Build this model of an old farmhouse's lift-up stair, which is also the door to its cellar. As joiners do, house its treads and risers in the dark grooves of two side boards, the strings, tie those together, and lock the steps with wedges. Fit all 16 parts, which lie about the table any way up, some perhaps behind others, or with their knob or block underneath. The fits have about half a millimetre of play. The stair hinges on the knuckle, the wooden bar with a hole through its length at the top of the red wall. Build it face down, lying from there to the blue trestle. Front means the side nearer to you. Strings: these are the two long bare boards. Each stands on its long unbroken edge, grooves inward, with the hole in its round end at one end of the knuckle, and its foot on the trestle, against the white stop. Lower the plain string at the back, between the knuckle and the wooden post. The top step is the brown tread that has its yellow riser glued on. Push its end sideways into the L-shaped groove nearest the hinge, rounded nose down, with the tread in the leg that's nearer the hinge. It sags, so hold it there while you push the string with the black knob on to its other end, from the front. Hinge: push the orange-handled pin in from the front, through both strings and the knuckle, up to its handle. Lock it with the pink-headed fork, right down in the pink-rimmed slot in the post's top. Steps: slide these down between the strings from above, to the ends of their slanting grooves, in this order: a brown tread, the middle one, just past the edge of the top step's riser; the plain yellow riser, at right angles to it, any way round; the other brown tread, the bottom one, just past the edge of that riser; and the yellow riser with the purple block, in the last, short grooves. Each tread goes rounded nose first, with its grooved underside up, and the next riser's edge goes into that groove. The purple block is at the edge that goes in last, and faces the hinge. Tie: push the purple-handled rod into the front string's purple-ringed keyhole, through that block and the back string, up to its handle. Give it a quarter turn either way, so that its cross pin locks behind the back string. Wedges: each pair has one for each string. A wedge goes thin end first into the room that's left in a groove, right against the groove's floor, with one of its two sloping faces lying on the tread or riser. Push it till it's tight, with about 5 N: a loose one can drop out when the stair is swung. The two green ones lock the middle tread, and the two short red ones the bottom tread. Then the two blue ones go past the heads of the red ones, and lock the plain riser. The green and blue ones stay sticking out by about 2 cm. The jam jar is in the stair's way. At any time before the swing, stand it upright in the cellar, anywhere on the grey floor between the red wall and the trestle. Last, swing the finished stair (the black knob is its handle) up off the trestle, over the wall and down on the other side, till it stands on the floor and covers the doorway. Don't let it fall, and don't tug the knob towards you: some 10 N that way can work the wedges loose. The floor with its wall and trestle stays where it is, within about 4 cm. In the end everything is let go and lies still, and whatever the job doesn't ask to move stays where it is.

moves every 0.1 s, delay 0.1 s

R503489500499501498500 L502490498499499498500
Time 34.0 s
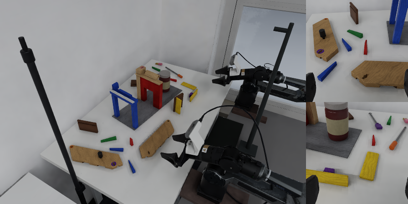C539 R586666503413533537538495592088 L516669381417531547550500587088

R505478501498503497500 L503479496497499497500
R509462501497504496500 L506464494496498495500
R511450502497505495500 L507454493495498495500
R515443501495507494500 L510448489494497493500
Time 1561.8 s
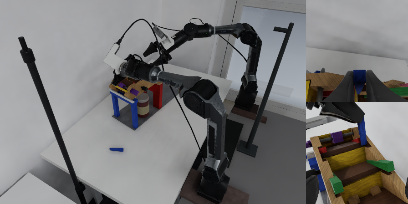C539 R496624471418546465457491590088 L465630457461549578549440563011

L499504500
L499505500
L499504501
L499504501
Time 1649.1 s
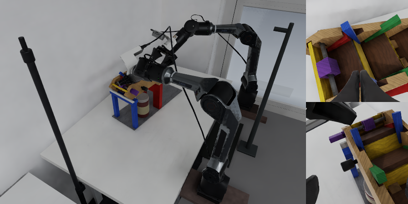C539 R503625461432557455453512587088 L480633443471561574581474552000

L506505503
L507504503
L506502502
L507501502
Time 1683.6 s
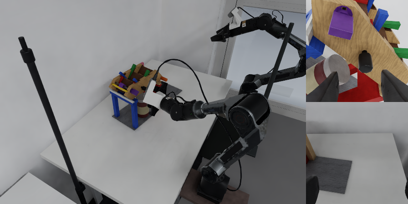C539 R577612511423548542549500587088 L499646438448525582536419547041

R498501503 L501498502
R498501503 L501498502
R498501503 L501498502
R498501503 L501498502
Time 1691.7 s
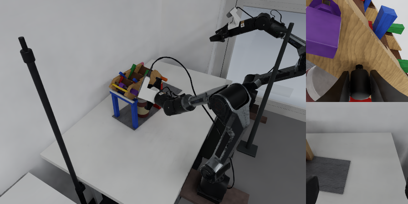C539 R577612512424549543549500587088 L494648450449523583535417544019

L500500499500500501495
L500500499500500500507
hold
hold
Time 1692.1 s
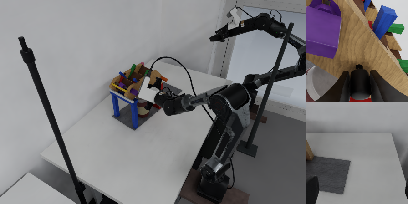C539 R577612512424549543549500587088 L494648450449523583535417544019

hold
L500496500501500500500
L500493501502500499500
L501489502504500498500
L501486502505500497500
L502481503506501496500
L503477504507501496500
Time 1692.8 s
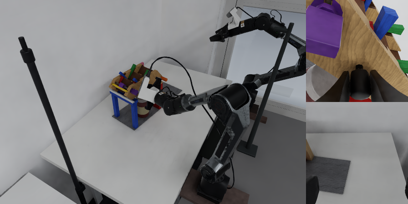C539 R577612512424549543549500587088 L494647450450523583532416543019

L505472506508501496500
L506466507510501497500
L508459510512501497500
L510454512513501496500
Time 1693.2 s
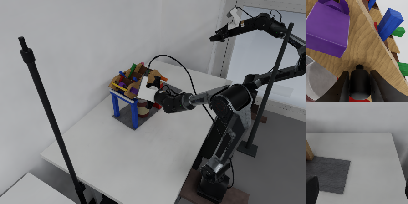C539 R577612512424549543549500587088 L494645451450525583526413541019

L513450515515501496500
L516447518516502496500
L518447521517502496500
L520448524516503496500
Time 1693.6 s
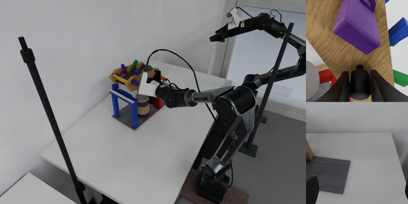C539 R577612512424549543549500587088 L495637453449521583519408535020

L523450526515504497500
L525454527514504498500
L525460528512504498500
L525467527510503498500
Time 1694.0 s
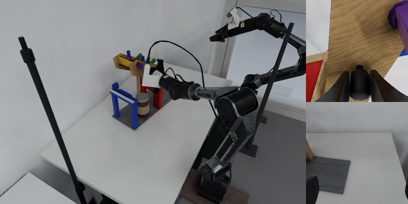C539 R577612512424549543549500587088 L500626459450514586514404523019

L523473525507502498500
L521478524506502498500
L520482524505502499500
L519485522504501499500
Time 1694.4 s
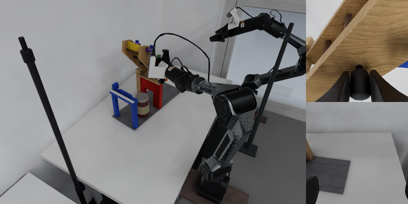C539 R577612512424549543549500587088 L506618466452508587509401514019

L515489517
L513492515501501501500
L511494513
L511495513501501501500
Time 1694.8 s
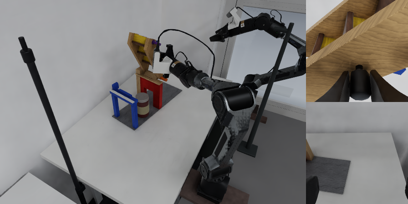C539 R577612512424549543549500587088 L510615472452506587507401511019

L510496511
L509496510
L506497507
L506497507500502502500
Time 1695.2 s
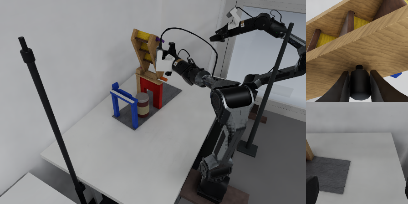C539 R577612512424549543549500587088 L513614475452505587506401509019

L506498507
L507498507
L505498506
L503498504
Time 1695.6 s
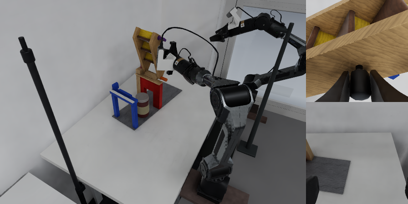C539 R577612512424548543549500587088 L514613476452505588505400508019

L503499503
L502499502499501503500
L502499502499501503500
L502499501499501503500
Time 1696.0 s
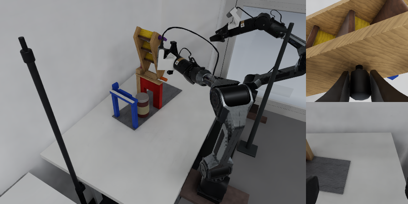C539 R577612512424549543549500587088 L514613477452505588505400508019

L501499501499501503500
L501499501498501503500
L501499501499501503500
L501499501499501503500
L501499501
L501499501
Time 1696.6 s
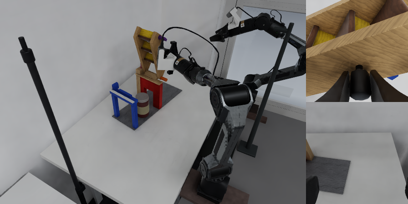C539 R577612512424548543549500587088 L514613477452505588505400508019

hold
L501499501
hold
hold
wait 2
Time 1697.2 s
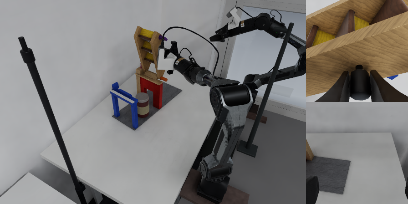C539 R577612512424548543549500587088 L515613477453504588507401508019

hold
hold
L507499508500500499500
L513499515
L517500521501500498500
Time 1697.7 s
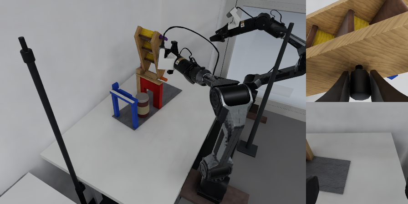C539 R577612512424548543549500587088 L516613479453504588507401509019

L518501523
L512501515
L510503513
L509503511502499498500
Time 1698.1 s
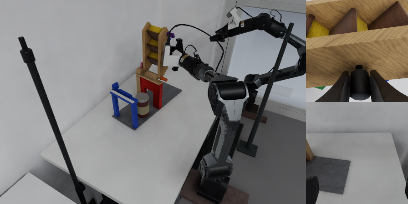C539 R577612512424548543549500587088 L522614486454504589507401508019

L509503512
L506502507
L504502505
L503501504
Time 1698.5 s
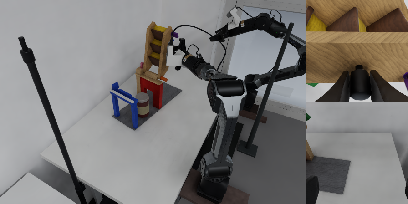C539 R577612512424548543549500587088 L525615489454503589506400507019

L503501504
L503502504
L502501503
L502501503
